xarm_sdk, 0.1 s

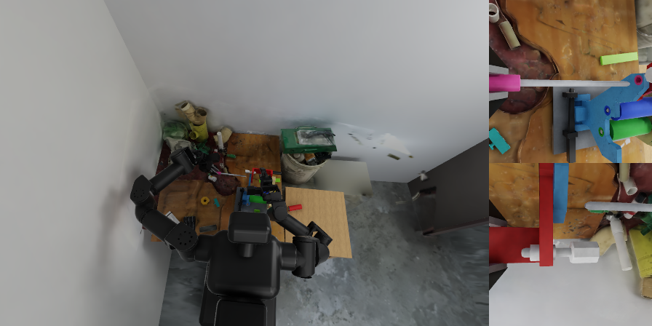R 487 -63 244, 87 28 -40, 42 -2 91, 35. L 468 218 229, -3 -51 -86, -100 4 1, 17. Camera -85 14 1424, 47 2 -88, 9 -100 2
right.set_servo_cartesian([486.7, -62.9, 244.5, 113.9, -7.5, 104.2])
right.set_gripper_position(278)
left.set_servo_cartesian([468.0, 218.2, 228.6, 179.7, -30.4, -92.2])
left.set_gripper_position(139)

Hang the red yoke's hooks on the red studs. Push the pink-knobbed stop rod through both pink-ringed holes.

right.set_servo_cartesian([484.0, -63.3, 247.1, 110.6, -6.5, 104.6])
right.set_gripper_position(143)
left.set_servo_cartesian([468.2, 218.1, 228.5, 179.8, -30.5, -92.2])
left.set_gripper_position(8)
